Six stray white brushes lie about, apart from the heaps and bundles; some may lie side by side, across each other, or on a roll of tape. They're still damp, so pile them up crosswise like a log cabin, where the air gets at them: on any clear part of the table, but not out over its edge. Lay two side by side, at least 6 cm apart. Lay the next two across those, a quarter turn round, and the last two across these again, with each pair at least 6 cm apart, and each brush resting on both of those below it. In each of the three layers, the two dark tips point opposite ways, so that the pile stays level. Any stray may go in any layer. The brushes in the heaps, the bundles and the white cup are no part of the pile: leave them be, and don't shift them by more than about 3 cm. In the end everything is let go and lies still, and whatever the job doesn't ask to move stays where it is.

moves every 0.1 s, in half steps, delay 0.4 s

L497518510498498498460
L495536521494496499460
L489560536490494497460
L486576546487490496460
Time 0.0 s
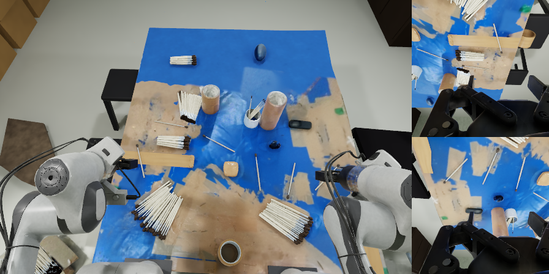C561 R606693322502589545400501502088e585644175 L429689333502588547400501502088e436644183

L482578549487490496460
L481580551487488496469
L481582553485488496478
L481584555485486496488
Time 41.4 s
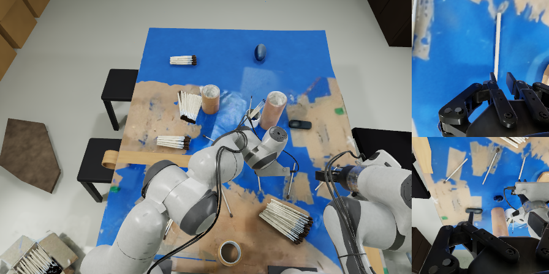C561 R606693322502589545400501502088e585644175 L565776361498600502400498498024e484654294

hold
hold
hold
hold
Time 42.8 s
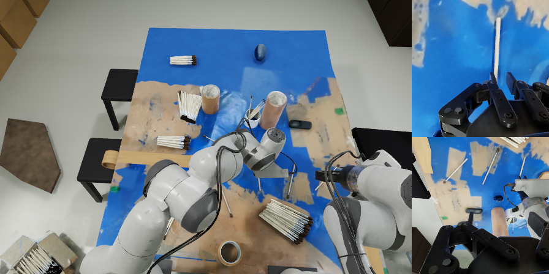C561 R606693322502589545400501502088e585644175 L564782359498600498400498498024e485656295

L506514511508500497500
L506510511508500497500
L506506511506500499500
L504504512506500499500
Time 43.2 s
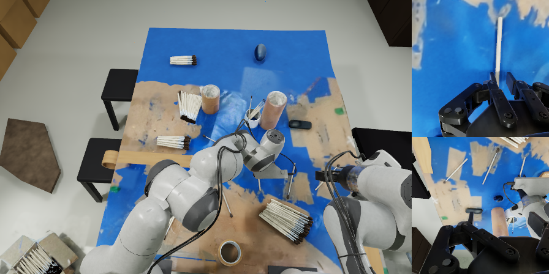C561 R606693322502589545400501502088e585644175 L564784359499600498400499498024e485658296

L504502512506500499500
L501502510506500499500
L499502508
L499502504
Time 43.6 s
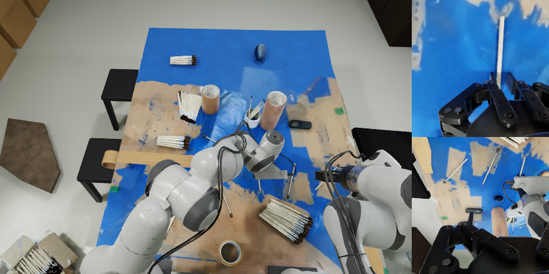C561 R606693322502589545400501502088e585644175 L565785359499600498400499498024e485658296

hold
hold
hold
hold
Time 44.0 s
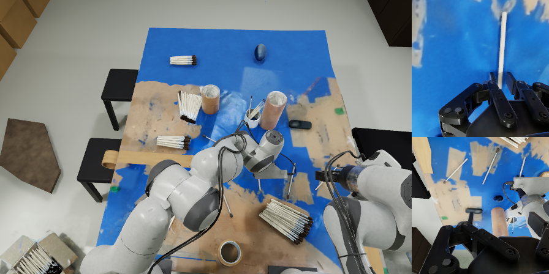C561 R606693322502589545400501502088e585644175 L565785360500600500400500498024e486658296

hold
hold
L498500498500500500476
L498500498500500500476
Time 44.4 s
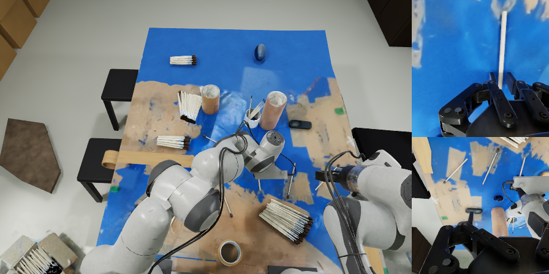C561 R606693322502589545400501502088e585644175 L565785360500600501400500498024e486659296

L498498498500500500480
L498498498500500500489
L498478498500500500495
L498460498500500500495
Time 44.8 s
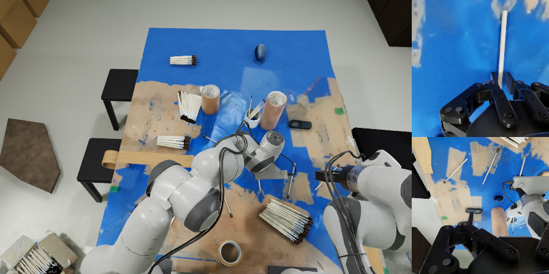C561 R606693322502589545400501502088e585644175 L565785360500600501400500498011e486659296

L488434487500514500495
L475414477498526502495
L472428472496524503495
L472448472496518503495
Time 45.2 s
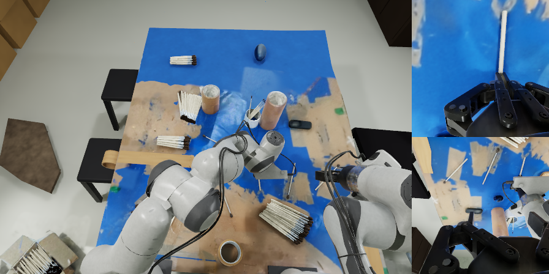C561 R606693322502589545400501502088e585644175 L566785360500600501400500498006e486657295

L474470475494510503495
L479486479494508503495
L483492482494506503495
L486490484494506503495
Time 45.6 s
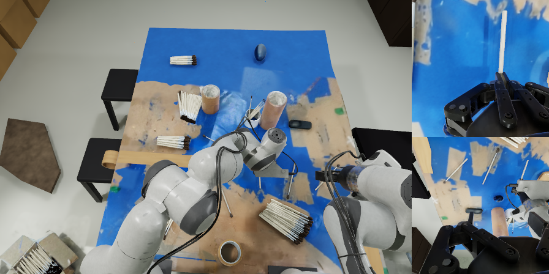C561 R606693322502589545400501502088e585644175 L565776360501600503400500506006e484653294

L488488487496504503495
L491488493
L495490497
L498496498
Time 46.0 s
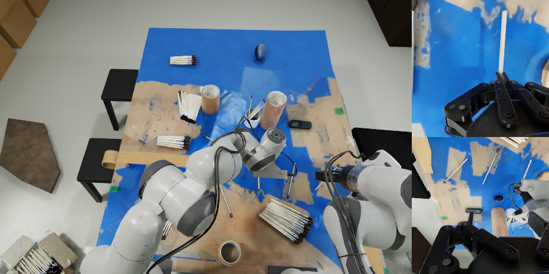C561 R606693322502589545400501502088e585644175 L564776359500600502400500508006e482651293

hold
hold
L502504502
L502502502
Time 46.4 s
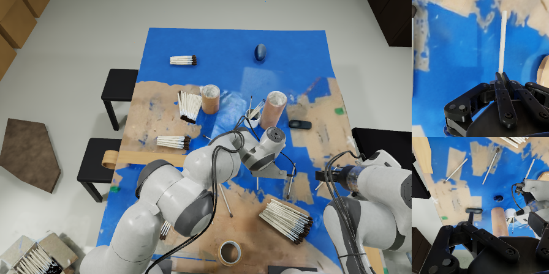C561 R606693322502589545400501502088e585644175 L562774358499600501400499509006e481650292

L503502504
L503502504
L503502504
L503502504
L503502504
L481496482500516500495
L461488463500530500495
L461488463498528500495
L447484453500532498495
L438484446502538498495
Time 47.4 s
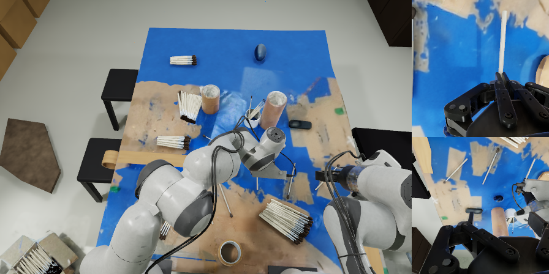C561 R606693322502589545400501502088e585644175 L562774357499600501400499510006e481649292

L449486452501530496495
L440488446502534498495
L435488440502540498495
L447490451502532498495
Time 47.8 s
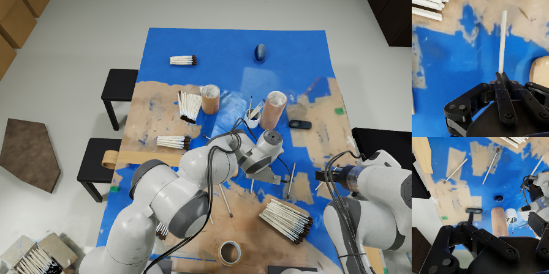C561 R606693322502589545400501502088e585644175 L556773352498600500404498527006e477645290

L442490447501534496495
L436488444501538496495
L447490455501530496495
L443488449501534496495
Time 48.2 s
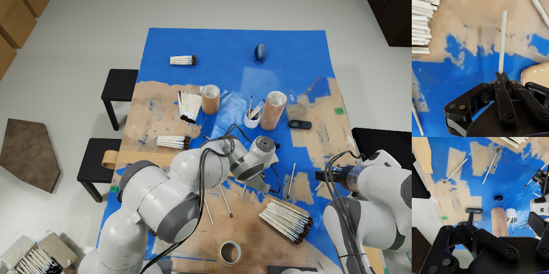C561 R606693322502589545400501502088e585644175 L548773344497600499410498544006e472639287

L438486444501538496495
L451488454501530496495
L445486449503532495495
L440486446501538496495
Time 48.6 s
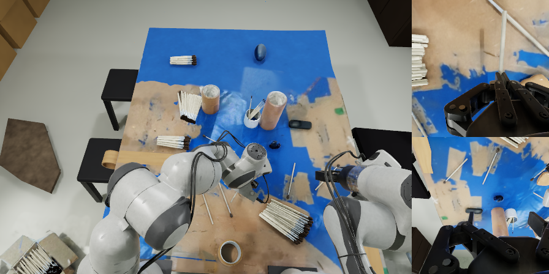C561 R606693322502589545400501502088e585644175 L541773338497600499418498557006e468635284

L453486454501530496495
L447486451501532496495
L442486445501536496495
L454488456501528496495
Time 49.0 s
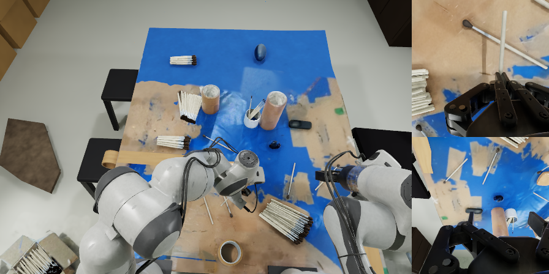C561 R606693322502589545400501502088e585644175 L532774330497600499431499573006e464630279

L449492454501530496495
L452496456503530494495
L458498459503528494495
L468510470503524494495
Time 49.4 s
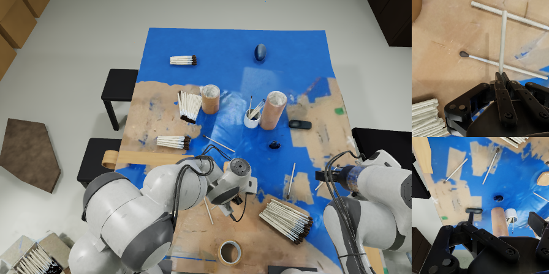C561 R606693322502589545400501502088e585644175 L525774324496600498444499583006e461627274

L479516481503518495495
L488520489501514496495
L494520497501512496495
L498520502501510496495
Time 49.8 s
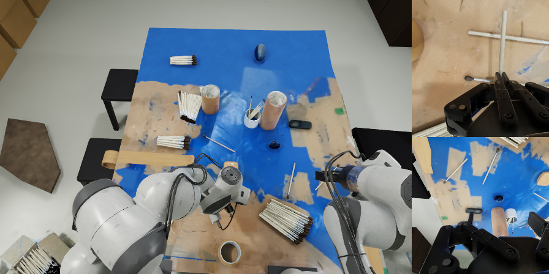C561 R606693322502589545400501502088e585644175 L517776316496600499459500591006e458624270

L501522504501508496495
L503522506501506496495
L505518507501504496495
L507520507
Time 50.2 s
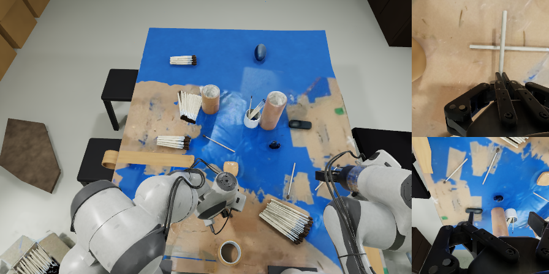C561 R606693322502589545400501502088e585644175 L514779314496600499465500594006e458624269

L507520509
L509516507
L511512507
L513506506
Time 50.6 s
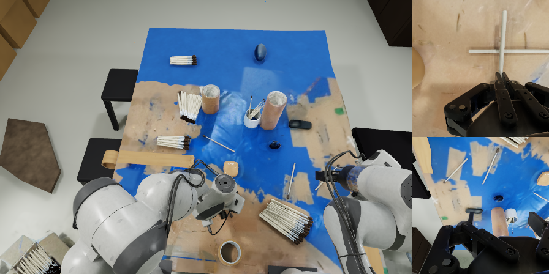C561 R606693322502589545400501502088e585644175 L514781313496600499468500595006e458625271

L513504506501496496495
L513502506503496495495
L513502506503496495495
L511502505
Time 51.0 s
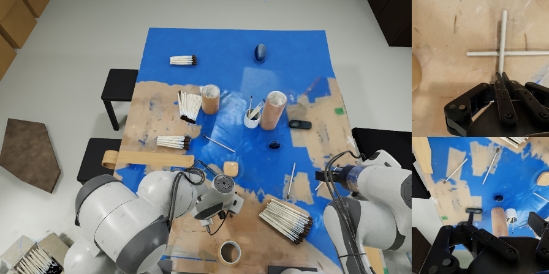C561 R606693322502589545400501502088e585644175 L513783314496600499469500595006e459626273

L506502503
L504502501
hold
hold
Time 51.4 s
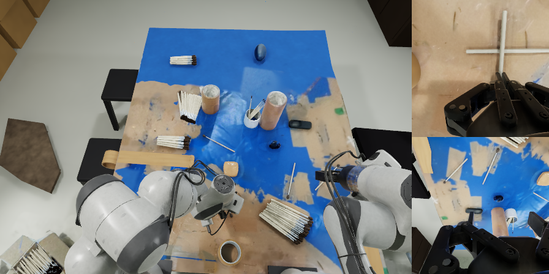C561 R606693322502589545400501502088e585644175 L514783314498600500468499595006e459626273

hold
hold
L500498502500500500519
L500496502500500500519
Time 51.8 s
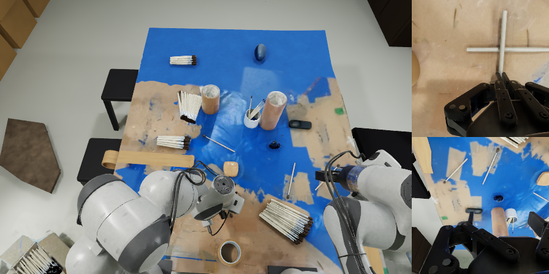C561 R606693322502589545400501502088e585644175 L515783314498600500468499595006e459626274

L500474502500502500517
L500454502500504500507
L500424528498516500500
L495400551498526502500
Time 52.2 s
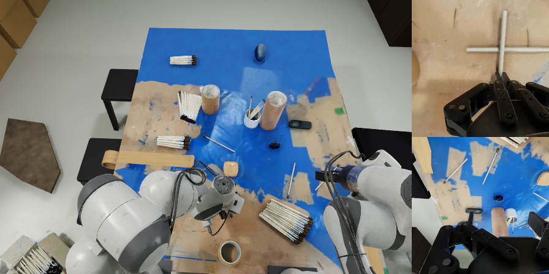C561 R606693322502589545400501502088e585644175 L515783314498600500468499595012e459626273

L490412576501530504500
L490432586501530504500
L491458586498530502500
L492478560494524503500
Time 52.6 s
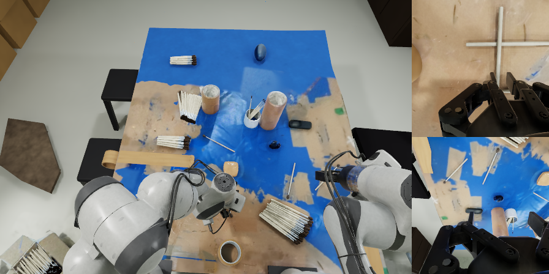C561 R606693322502589545400501502088e585644175 L517777318500600500472500596024e458625271

L494492563494524503500
L498500573494526503500
L500504587494528503500
L498506571492522503500
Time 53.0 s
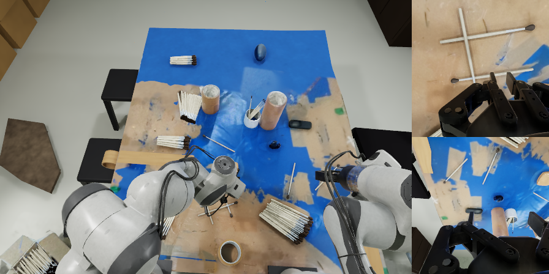C561 R606693322502589545400501502088e585644175 L516769330500600503483497599024e455623268

L498508575492524503500
L501508579492526503500
L502504589494528503500
L501504570494522503500
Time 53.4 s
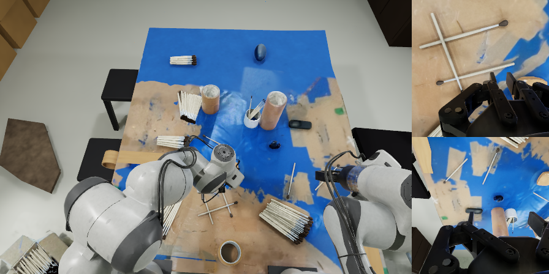C561 R606693322502589545400501502088e585644175 L516767341499600504494496600024e455625273

L502504574492524503500
L501504579492526503500
L502502591494528503500
L500504573494524503500
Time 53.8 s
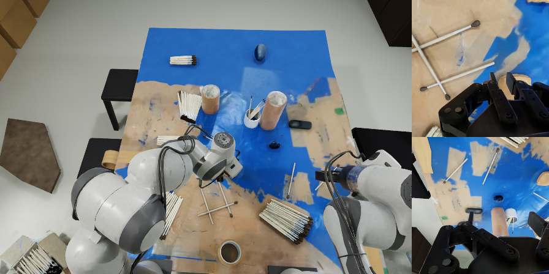C561 R606693322502589545400501502088e585644175 L516768353499600503505497600024e455629281

L500506575494524501500
L501506579492526501500
L502502589492528503500
L500502573494524503500
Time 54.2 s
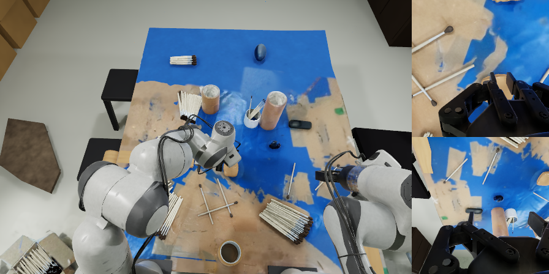C561 R606693322502589545400501502088e585644175 L516768366499600504516497599024e455634289

L502504576494524501500
L503508580494526501500
L501508585492526501500
L500508573492524501500
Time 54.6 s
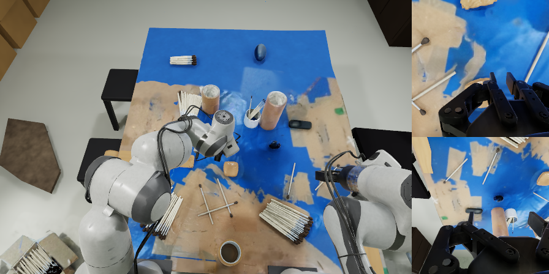C561 R606693322502589545400501502088e585644175 L517768378498600504527497596024e455639295

L500518563494522501500
L501524548494520501500
L501526538494518501500
L500524532494516501500
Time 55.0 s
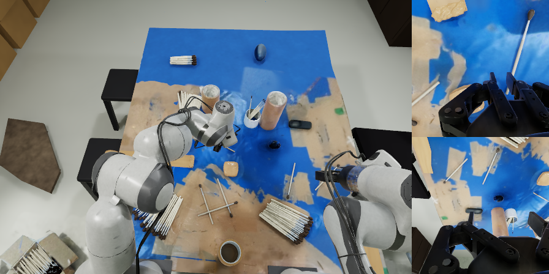C561 R606693322502589545400501502088e585644175 L517768389498600504537497593024e456645301

L500520526494514501500
L499514522494512501500
L498512518494512503500
L496510517494512503500
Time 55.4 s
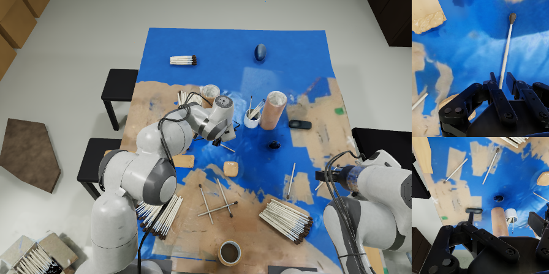C561 R606693322502589545400501502088e585644175 L518772396499600504544497590024e457651306

L498510514494512503500
L498508514494510501500
L497506508494508501500
L497502505494506503500
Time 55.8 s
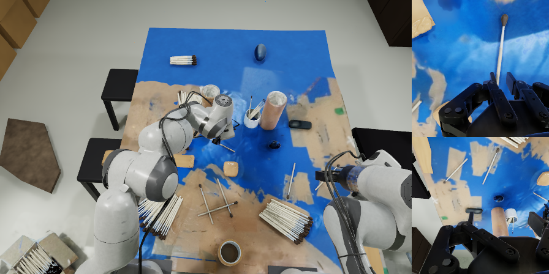C561 R606693322502589545400501502088e585644175 L518775399499600504547497588024e457654309

L496500501494506503500
L496496499494506503500
L495496497494506503500
L495496497494506503500
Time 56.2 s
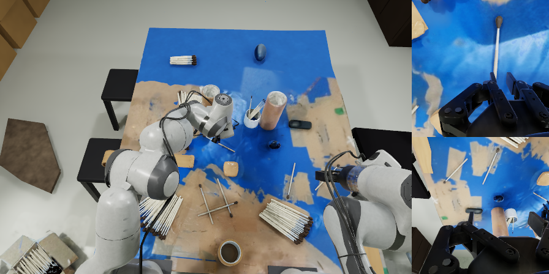C561 R606693322502589545400501502088e585644175 L518776401499600503548497587024e457656310

L498498498
hold
hold
hold
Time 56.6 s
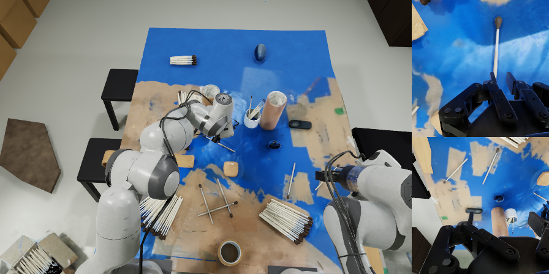C561 R606693322502589545400501502088e585644175 L517776401498600502550499587024e457657311

hold
hold
L502498498
L502498498
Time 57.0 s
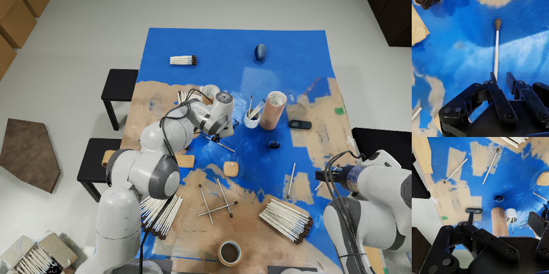C561 R606693322502589545400501502088e585644175 L517776401497600501551500586024e458658311

hold
hold
hold
L500512498
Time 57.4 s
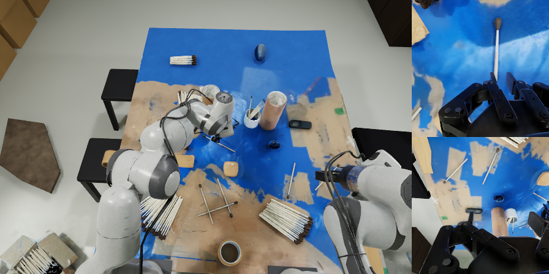C561 R606693322502589545400501502088e585644175 L517776401498600501551500586024e458658311

L499524496
L499534496
L500536498
L500534502
L501528508
L500526512506500499500
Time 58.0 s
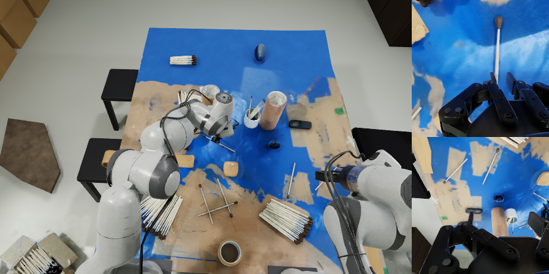C561 R606693322502589545400501502088e585644175 L517778400498600500551501586024e458659311

L500518514506500499500
L502518514506500499500
L502520514508500499500
L502516514508500499500
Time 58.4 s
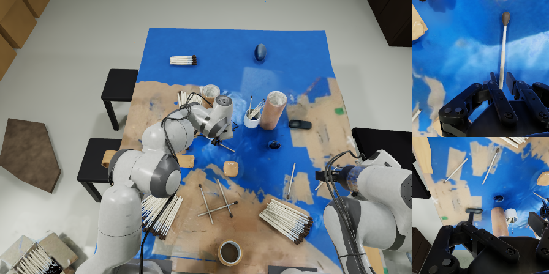C561 R606693322502589545400501502088e585644175 L517782399498600498551503586024e458660312

L502512512506500499500
L500508512506500499500
L500506512506500499500
L500506512506500499500
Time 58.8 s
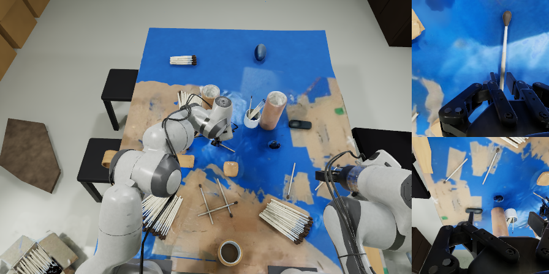C561 R606693322502589545400501502088e585644175 L517784399498600498551502586024e458661313

L500506512506500499500
L499506510
L499504506
hold
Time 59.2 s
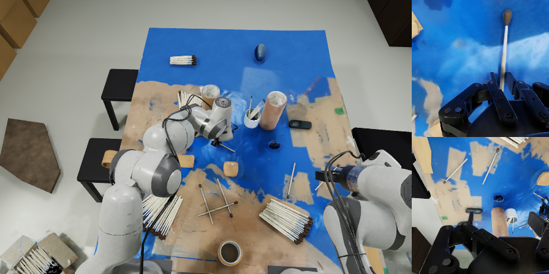C561 R606693322502589545400501502088e585644175 L517784399499600499551502586024e458662313

hold
hold
hold
hold
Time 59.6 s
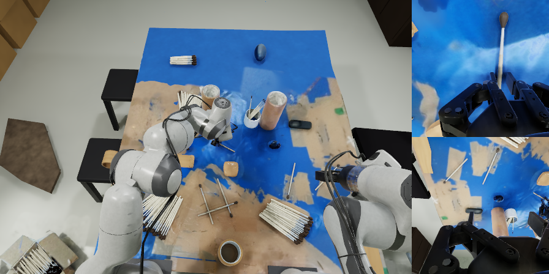C561 R606693322502589545400501502088e585644175 L517785401499600500551500586024e458662313

hold
L500498498500498502476
L500498498500498502476
L500498498500500500480
L500498498500500500489
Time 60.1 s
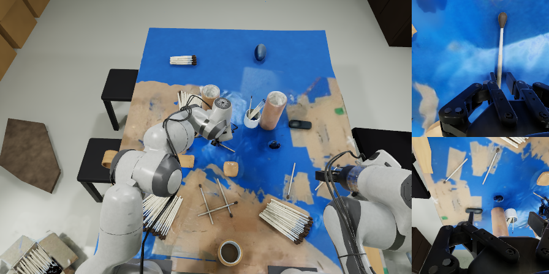C561 R606693322502589545400501502088e585644175 L517785401499600501551500586024e458662313

L498476498500500500495
L498454498500500500495
L495420478500488500495
L492394457498476500495
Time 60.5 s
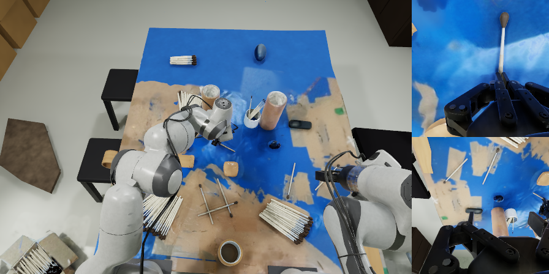C561 R606693322502589545400501502088e585644175 L518785401498600501551500586006e458662313

L489412449496478501495
L489438449494486501495
L488470457494494499495
L491490463492496499495
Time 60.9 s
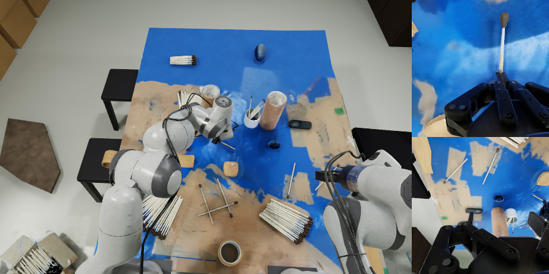C561 R606693322502589545400501502088e585644175 L518779402499600503546498589006e458659311

L494498469492498499495
L495496475494498497495
L495492480
L496488486
